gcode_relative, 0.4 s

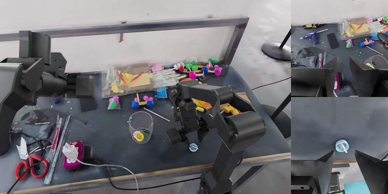R 198 -232 35, -32 -22 -92, 20 -97 16, 43. L 294 181 295, 65 -11 -76, -16 -99 1, 22. Camera -132 3 699, 66 -9 -74, -13 -99 0

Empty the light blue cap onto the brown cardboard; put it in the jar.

T1 G91 G1 X0.2 Y0.2 Z-2.6 A0.4 B2.5 C1.8 S44.0
